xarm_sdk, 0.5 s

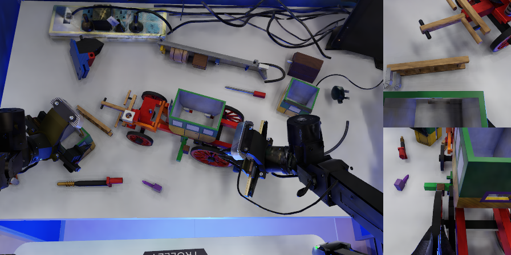R 246 -116 89, 26 83 -49, 95 -30 0, 8. L 310 214 43, 49 -51 -71, -71 -70 0, 70. Camera -4 10 856, 38 -7 -92, -4 -100 6
right.set_servo_cartesian([245.6, -116.1, 88.8, -179.9, -60.5, 72.3])
right.set_gripper_position(76)
left.set_servo_cartesian([310.5, 213.9, 43.0, 179.7, -44.9, -45.5])
left.set_gripper_position(676)

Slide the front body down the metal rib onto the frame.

right.set_servo_cartesian([245.6, -116.0, 88.8, -179.9, -60.5, 72.3])
right.set_gripper_position(0)
left.set_servo_cartesian([315.2, 208.0, 85.5, 180.0, -44.4, -48.1])
left.set_gripper_position(277)
